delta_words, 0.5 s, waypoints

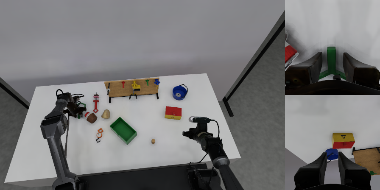R 247 838 331, -5 82 57, -100 -9 4, 21. L -468 1028 527, 1 100 -1, -99 1 -13, 37. Camera 1042, -2 83 56, 100 2 0

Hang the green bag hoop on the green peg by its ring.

R open 1 L down 1 close 34
